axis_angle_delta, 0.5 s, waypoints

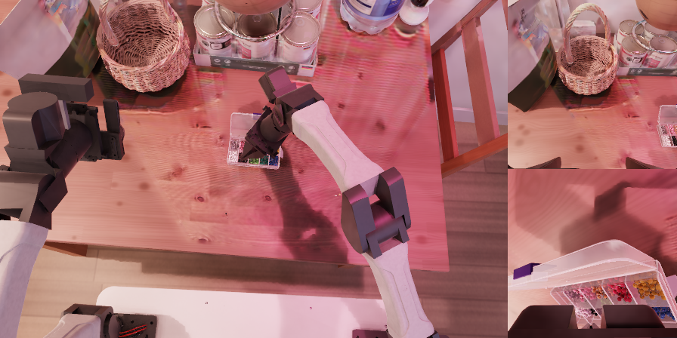R 393 48 39, -4 44 -90, -52 -77 -36, 2. L 343 296 257, 78 -2 -62, -2 -100 0, 74. Camera 72 13 933, 31 1 -95, 6 -100 1

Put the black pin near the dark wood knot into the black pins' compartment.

right position: 0.7 -0.4 1.0; rotation: 0.07 -0.78 -0.63 2.1; gripper: 0.0
left position: 0.0 0.0 0.0; rotation: -0.25 0.95 -0.17 0.1
